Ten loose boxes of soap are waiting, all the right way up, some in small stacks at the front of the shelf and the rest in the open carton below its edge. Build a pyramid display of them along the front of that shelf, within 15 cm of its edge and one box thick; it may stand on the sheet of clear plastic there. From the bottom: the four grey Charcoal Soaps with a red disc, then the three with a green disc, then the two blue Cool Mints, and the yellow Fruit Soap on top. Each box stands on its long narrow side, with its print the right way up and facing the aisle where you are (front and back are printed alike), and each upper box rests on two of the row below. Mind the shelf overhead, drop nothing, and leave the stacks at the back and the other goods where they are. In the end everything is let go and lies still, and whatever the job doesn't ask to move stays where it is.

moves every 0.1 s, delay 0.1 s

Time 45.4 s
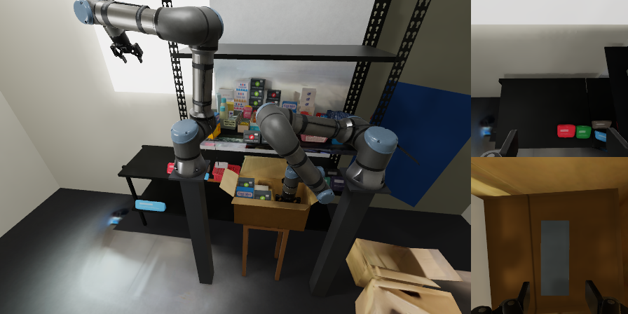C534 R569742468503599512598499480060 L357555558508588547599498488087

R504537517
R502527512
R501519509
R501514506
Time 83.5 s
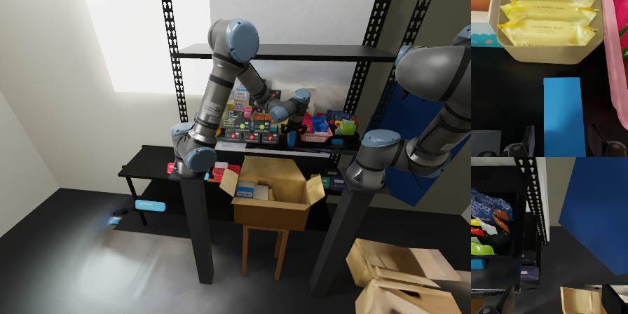C534 R701585494503589546599502490087 L574648520505590542599500488058

hold
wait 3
L499496498512500498500
L499492495525500496500
L498492493534499495500
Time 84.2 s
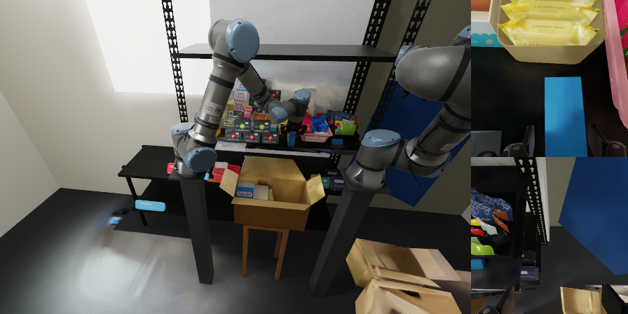C534 R701585494503589546599502490087 L574648520506589545599500488058

L498493492539499495500
L499495493533499495500
L499498495526500497500
L500499497519500498500
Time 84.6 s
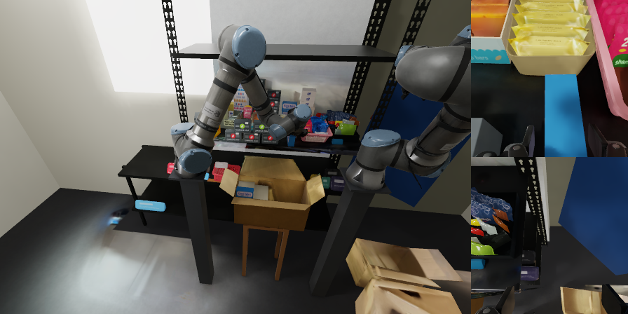C534 R701585494503589546599502490087 L574647519508573568599500488058

L500500498513500498500
L500500498509500499460
L500500498505500499460
L500500498503500500460
